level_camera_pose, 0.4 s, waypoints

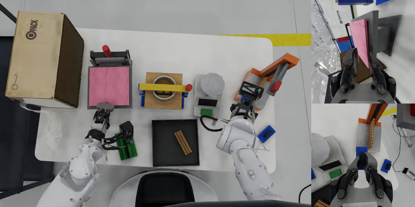R 330 847 142, 40 69 60, 90 -16 -41, 8. L -178 844 129, 17 46 87, -7 89 -45, 27. Camera 983, 0 99 17, 100 0 0
R583712286540569560590484459008 L455711282517546587493589455027

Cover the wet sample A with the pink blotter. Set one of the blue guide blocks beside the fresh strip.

R588714297541569559589484457000 L454708276519545588499589455027
